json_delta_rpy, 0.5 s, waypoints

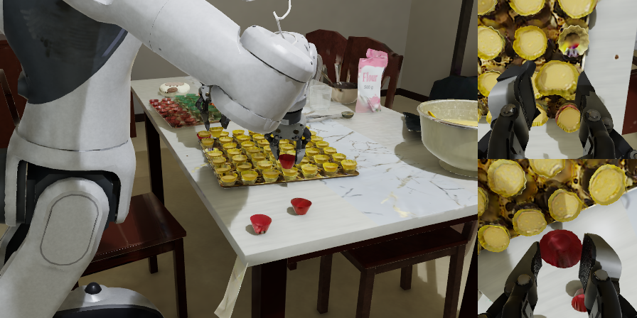R 392 -84 75, 17 29 -94, 87 -50 0, 39. L 307 193 76, -3 -34 -94, -100 7 0, 36. Camera -46 -941 450, 32 87 -37, 94 -35 0

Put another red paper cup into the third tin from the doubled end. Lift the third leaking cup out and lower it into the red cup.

{"right": {"position": {"x": -55.9, "y": 129.8, "z": 0.5}, "rotation": {"roll": 0.2, "pitch": 0.0, "yaw": 13.4}, "grip": 0.29}, "left": {"position": {"x": 60.0, "y": 75.6, "z": 2.0}, "rotation": {"roll": -0.2, "pitch": 0.0, "yaw": 0.1}, "grip": 0.27}}
